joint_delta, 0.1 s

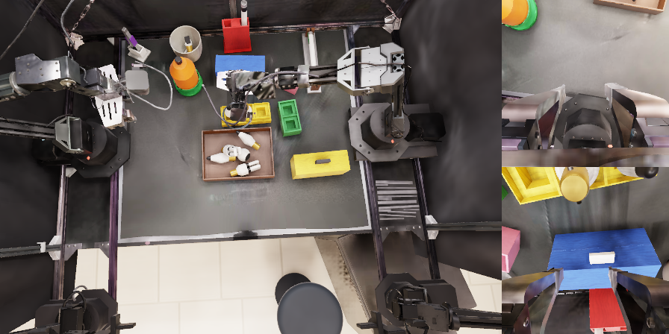R joints -7 25 -7 -29 75 -79, 169 -29 125, 45 -8 -89, 17 99 0, 46. L joints 7 -39 32 2 87 -5, 33 281 254, 3 -15 -99, -99 -15 0, 42. Camera -287 -21 1020, 19 -1 -98, -6 -100 0

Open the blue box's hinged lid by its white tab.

R485516475487479459501 L500500500500500500501
